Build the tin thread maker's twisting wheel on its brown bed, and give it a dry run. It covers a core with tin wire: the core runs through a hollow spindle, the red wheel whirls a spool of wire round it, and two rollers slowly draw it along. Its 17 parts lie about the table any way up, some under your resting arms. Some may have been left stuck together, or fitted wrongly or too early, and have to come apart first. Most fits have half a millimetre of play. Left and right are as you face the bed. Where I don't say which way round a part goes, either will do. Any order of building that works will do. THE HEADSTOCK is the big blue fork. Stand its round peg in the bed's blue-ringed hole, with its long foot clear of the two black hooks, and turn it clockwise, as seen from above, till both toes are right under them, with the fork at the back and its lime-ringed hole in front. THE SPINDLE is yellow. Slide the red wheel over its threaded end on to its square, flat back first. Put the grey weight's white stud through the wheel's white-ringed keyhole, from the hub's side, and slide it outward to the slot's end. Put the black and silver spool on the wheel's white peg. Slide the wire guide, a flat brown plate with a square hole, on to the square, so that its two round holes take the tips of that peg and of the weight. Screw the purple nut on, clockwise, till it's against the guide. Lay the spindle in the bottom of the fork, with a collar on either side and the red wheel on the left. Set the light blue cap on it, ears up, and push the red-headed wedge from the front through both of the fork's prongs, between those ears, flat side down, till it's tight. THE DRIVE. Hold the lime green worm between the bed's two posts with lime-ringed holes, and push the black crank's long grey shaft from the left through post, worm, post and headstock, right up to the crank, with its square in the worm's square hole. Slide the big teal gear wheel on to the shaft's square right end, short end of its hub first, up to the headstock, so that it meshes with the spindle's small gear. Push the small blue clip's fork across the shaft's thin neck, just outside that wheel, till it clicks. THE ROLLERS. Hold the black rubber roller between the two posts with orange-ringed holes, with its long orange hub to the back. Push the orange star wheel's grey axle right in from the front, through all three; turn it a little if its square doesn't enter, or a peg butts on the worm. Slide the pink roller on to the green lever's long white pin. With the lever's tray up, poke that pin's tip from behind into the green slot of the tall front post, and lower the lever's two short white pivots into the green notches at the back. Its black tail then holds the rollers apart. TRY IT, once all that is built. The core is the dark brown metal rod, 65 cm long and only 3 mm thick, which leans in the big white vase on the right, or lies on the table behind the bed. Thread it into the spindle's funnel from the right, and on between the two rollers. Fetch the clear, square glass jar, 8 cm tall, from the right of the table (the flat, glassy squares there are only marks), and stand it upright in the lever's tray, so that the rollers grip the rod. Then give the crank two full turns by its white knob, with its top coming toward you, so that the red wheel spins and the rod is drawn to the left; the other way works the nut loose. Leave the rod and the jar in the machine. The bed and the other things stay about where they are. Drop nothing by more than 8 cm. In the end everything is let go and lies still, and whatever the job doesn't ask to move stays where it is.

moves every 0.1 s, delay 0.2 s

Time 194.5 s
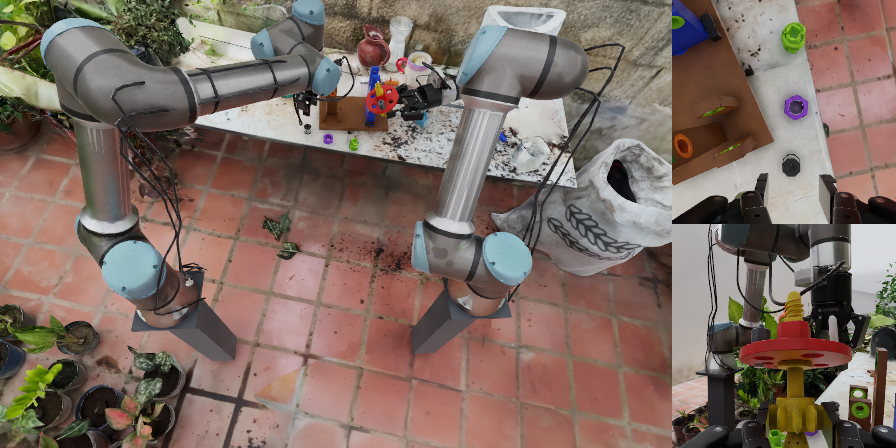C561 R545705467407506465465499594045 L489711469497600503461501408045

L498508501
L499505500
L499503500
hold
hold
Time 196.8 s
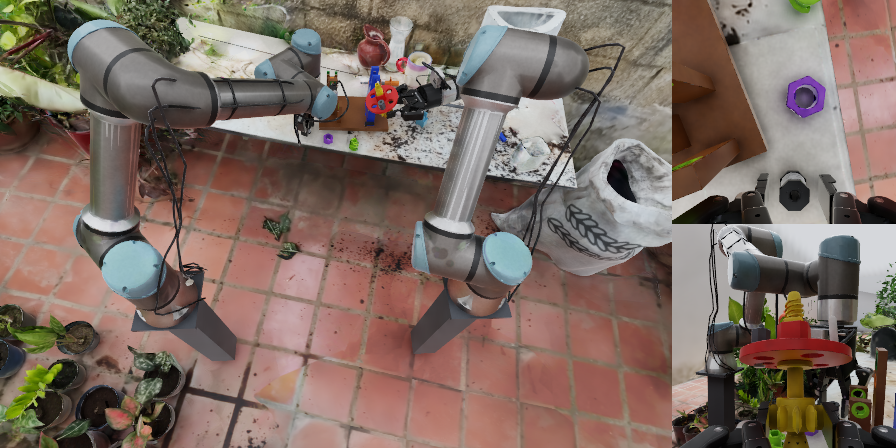C561 R545705467407506465465499594045 L487732469496600499465498406028

L500499500500500500476
L500499500500500500476
L500499500500500500476
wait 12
L500486500
L500473500
L503451501
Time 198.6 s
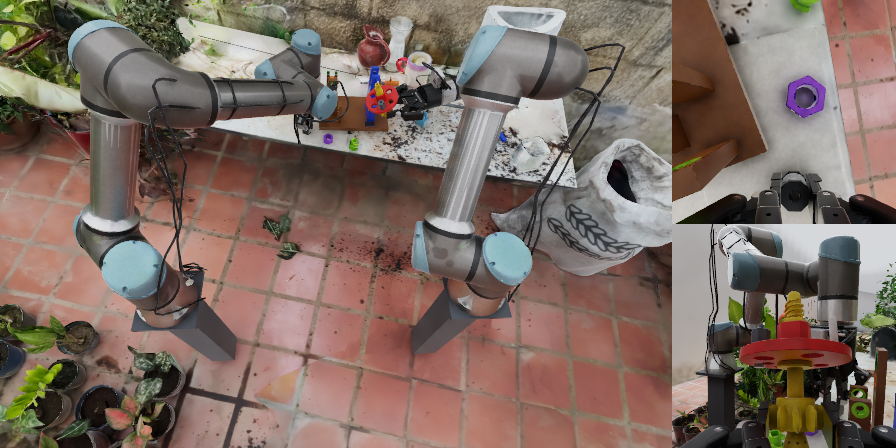C561 R545705467407506465465499594045 L487732469496600499465497406024

L507433501
L512420502501503498490
L516412501502505497490
L522408501504509495490
L527407501505512493490
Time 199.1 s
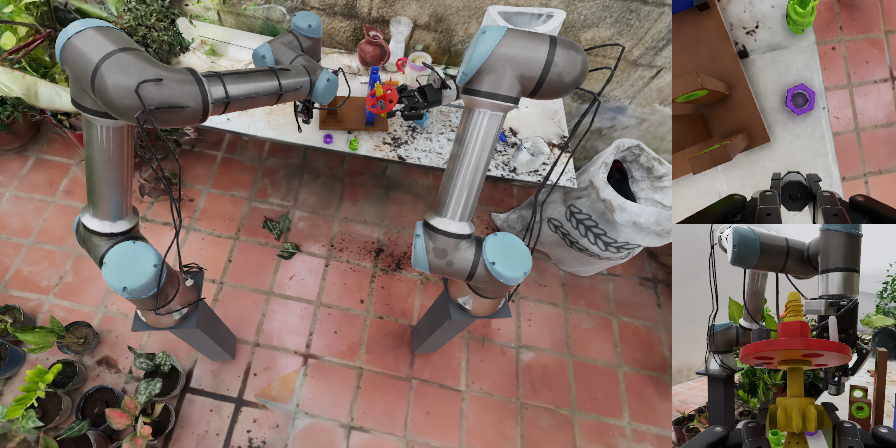C561 R545705467407506465465499594045 L489715470496600499464498407024

L535409501506515492490
L541411501507517490490
L551417502508519489490
L558421502508521488490
L569433502509524487490
